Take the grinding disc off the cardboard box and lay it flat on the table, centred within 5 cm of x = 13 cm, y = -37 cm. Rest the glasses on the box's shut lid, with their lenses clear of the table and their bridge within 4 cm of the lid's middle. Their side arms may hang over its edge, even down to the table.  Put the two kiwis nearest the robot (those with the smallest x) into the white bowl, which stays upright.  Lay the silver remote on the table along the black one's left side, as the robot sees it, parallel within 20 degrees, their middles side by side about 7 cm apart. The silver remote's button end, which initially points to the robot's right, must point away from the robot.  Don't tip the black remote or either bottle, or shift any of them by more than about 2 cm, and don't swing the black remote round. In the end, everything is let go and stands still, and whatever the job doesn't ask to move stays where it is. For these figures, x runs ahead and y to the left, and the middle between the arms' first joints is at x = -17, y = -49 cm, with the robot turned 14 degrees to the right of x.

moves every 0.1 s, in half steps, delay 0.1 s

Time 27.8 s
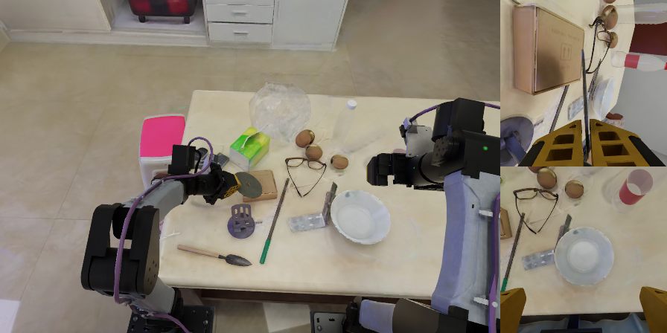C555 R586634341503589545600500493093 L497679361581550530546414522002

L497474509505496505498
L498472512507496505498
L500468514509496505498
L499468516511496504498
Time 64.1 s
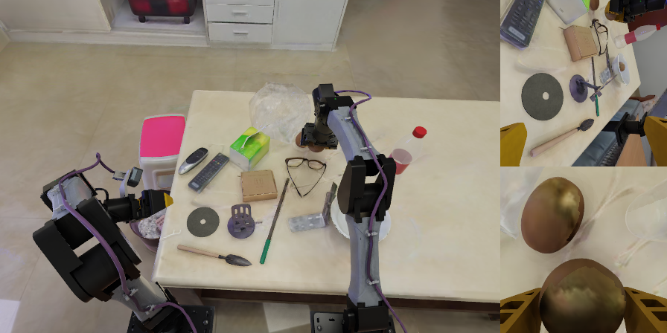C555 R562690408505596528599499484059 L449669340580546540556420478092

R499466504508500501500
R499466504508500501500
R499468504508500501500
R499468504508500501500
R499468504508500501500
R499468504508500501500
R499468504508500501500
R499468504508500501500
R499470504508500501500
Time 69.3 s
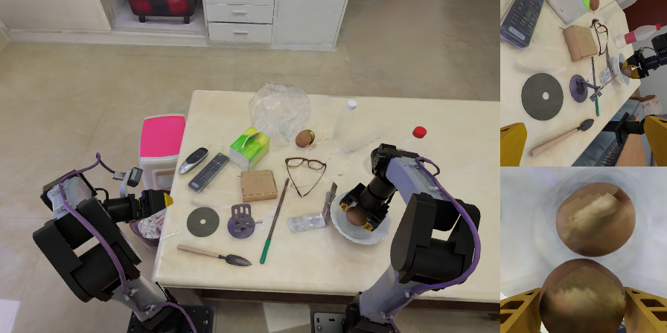C555 R582694341487599492568503427059 L449669340580546540556420478092

R496550478483502505500
R496552478483502505500
R498556478483502505500
R498556478483502505500
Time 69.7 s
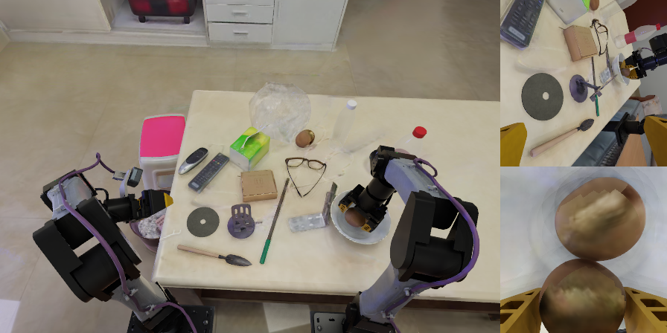C555 R582696341487599492568503427059 L449669340580546540556420478092

R498550478485502505500
R498542478485502505500
R498538478484502503500
R498536478485502505500
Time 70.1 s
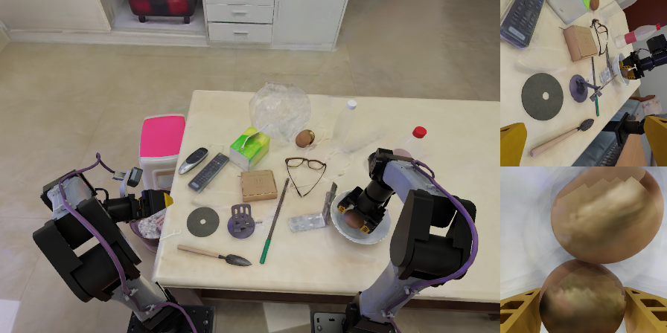C555 R582698341487599492568503427059 L449669340580546540556420478092

R498534476483502505500
R498534474483502505500
R498534474483502505500
R498534474483502505500
R498534474483502505500
R498534474483502505500
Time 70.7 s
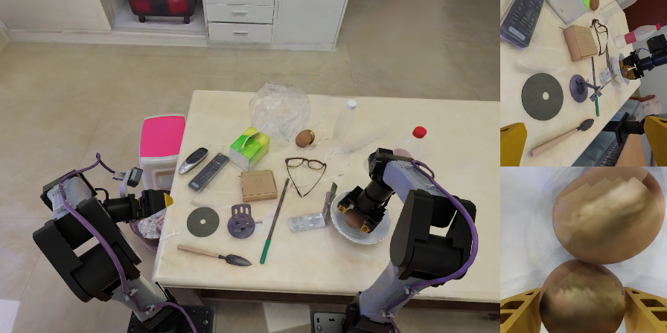C555 R582699341487599492568504426059 L449669340580546540556420478092

R496530476485500505500
R497518484488500502500
R498508488492500501500
R498508488492500501500
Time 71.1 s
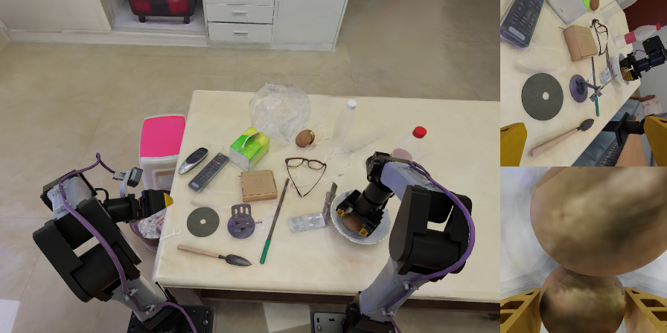C555 R581702340486598488568501426059 L449668340580546540556420478092

R498508488492500501500
R498508488492500501500
R498508488492500501500
R498506488494500501500
R498506490494500501514
R498506490494500501508
R498506490494500501500
R501500492
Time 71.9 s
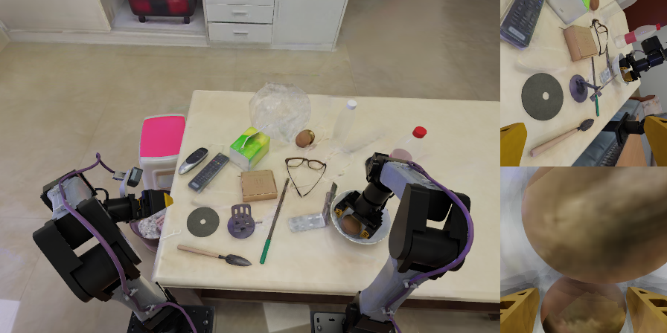C555 R581703339485598487568500426069 L449668340580546540556420478092

R499498492
R499498492
R499498492
R501476494
R501458496
R501422496
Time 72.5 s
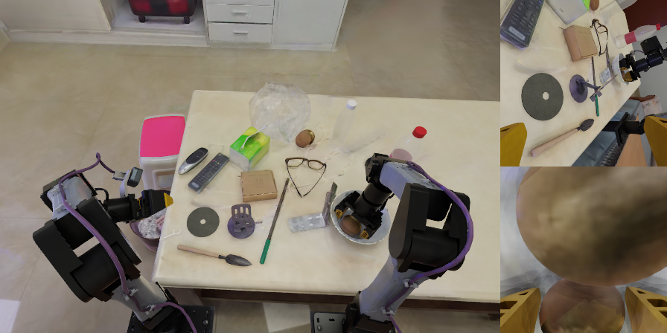C555 R581703339485598486568500426068 L449668340580546540556420478092

R504390501502496500500
R503368506510484500500
R502358498514470502500
R494380501514456502495
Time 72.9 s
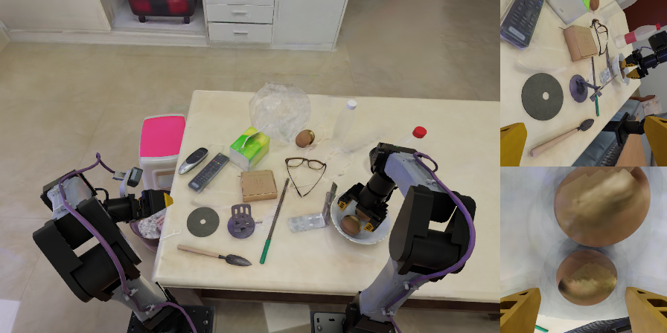C555 R582692341485598487569501428068 L449668340580546540556420478092

R487406510517448503495
R482436523517444503492
R475450532519440503492
R471460547521440503492
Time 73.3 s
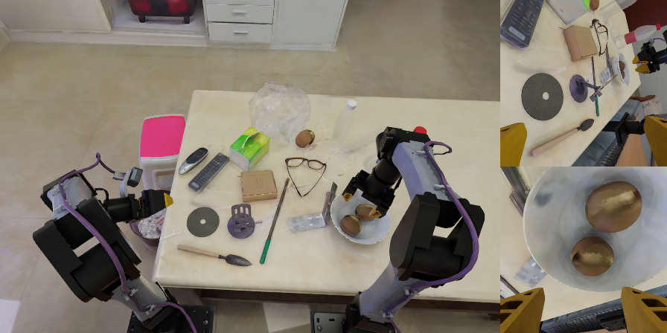C555 R581681345487599492582507443059 L449668340580546540556420478092

R471470555523440502492
R471480559521440503493
R472482563523440502500
R471482574527440504500
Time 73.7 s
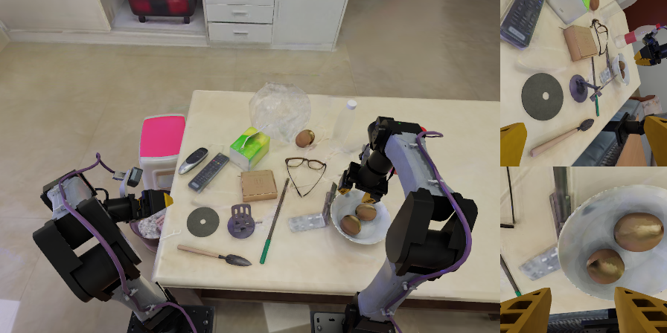C555 R577679352487599496594511467049 L449668340580546540556420478092

R472480579531440503500
R471480584533438505500
R470480588535438504500
R468480590535438504500
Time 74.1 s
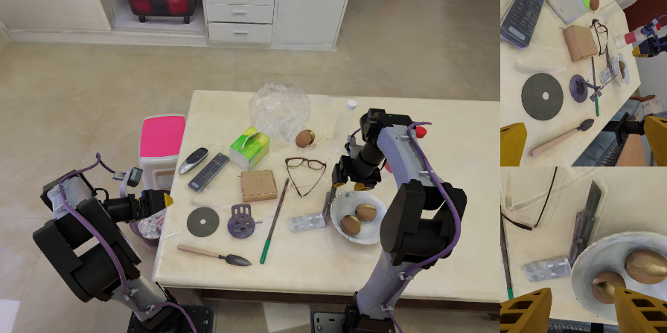C555 R574679361485599500599515492049 L449668340580546540556420478092

R468480590535438504500
R466480591537438504500
R466478589537438504500
R466478589537438504500
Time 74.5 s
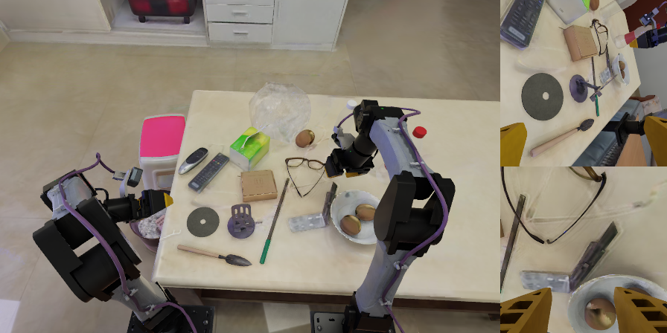C555 R570679371482598506597516519049 L449668340580546540556420478092

R464476591537438504500
R464478589537438504500
R464480587535438504500
R461482583535436504500
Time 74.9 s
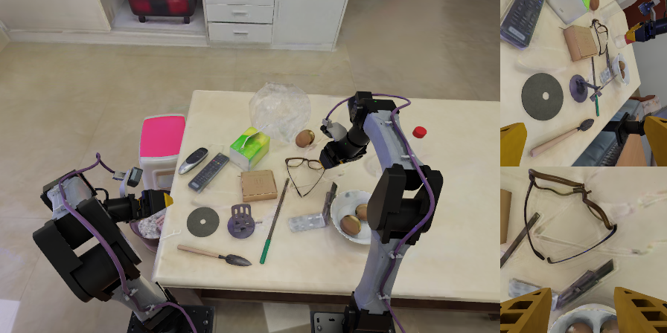C555 R566679382478597512588515545049 L449668340580546540556420478092

R461486581534436507500
R461496571531436505500
R460502563529436505500
R467498544523450504500
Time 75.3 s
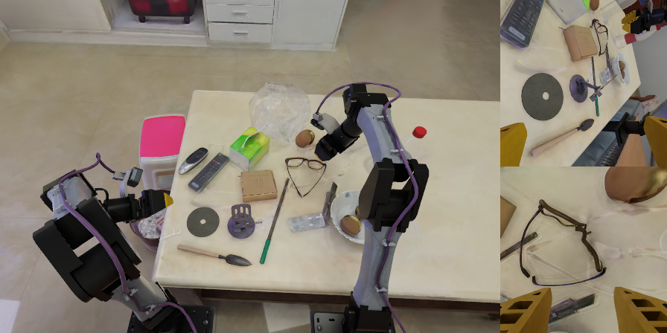C555 R563681393472595517573509568049 L449668340580546540556420478092

R469502533521456505500
R472502527519462505500
R472504527517464505500
R472508529517468505500
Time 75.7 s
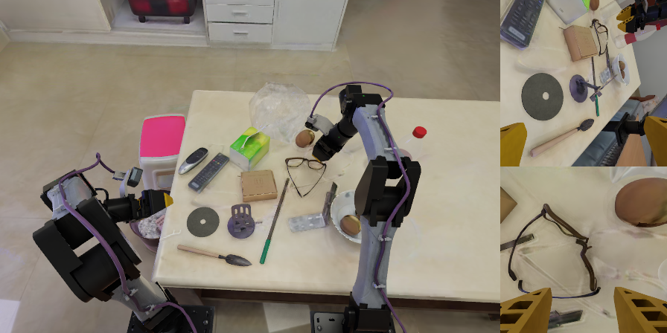C555 R560684396469594515560507580049 L449668340580546540556420478092

R474502529515474506500
R478496524517478505500
R480492526517480505500
R480494524517480505500
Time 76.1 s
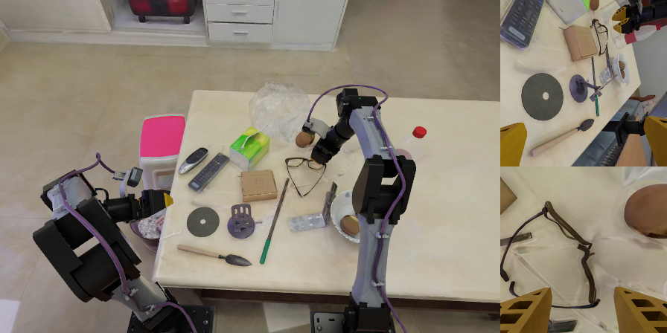C555 R559688397467593513553507585049 L449668340580546540556420478092

R479502522515480504500
R479506522513482504500
R481506519511484504500
R481502519511488504500
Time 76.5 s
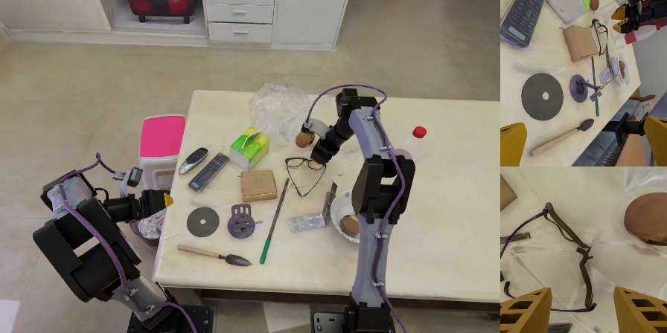C555 R558689397466593513548505587049 L449668340580546540556420478092

R483494519511488504500
R483490519513490506500
R483490519513490506500
R483490519511490504500
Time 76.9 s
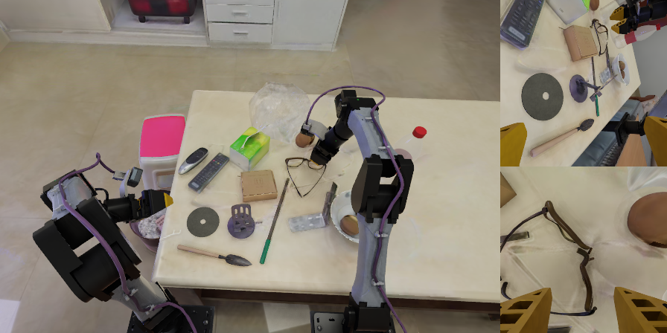C555 R558690397466593513547505588049 L449668340580546540556420478092

R484490517511492504500
R484490517511492504500
R484490515511492504500
R484490515511492504500
R484490515511492504500
R484490515509492505500
R484490515509492505500
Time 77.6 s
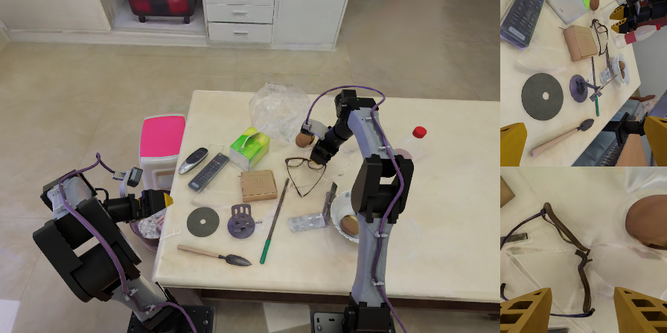C555 R558690398465593514547505588049 L449668340580546540556420478092

R486490512509492505500
R488490512509492503500
R488490512509494503500
R488490512509494503500
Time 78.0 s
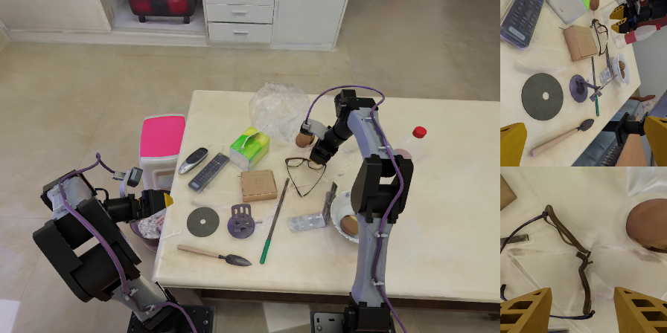C555 R557689398465593514546505589049 L449668340580546540556420478092

R490492514509494503500
R490492512507494503500
R490492512507494503500
R490490512507494503500
R490490512507494503500
R490490512507494503500
R490490512509494503500
R490490512509496503500
R492492511507496503500
R492492511507496503500
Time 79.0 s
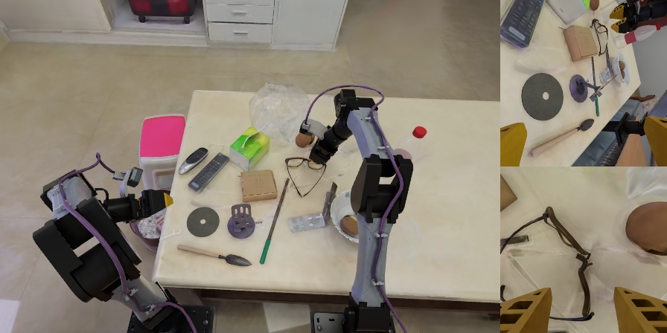C555 R557689398464592514545504589049 L449668340580546540556420478092

R493492509507496503500
R493492509506496501500
R492500511508494497500
R490508512509492492500
R486526514512486484500
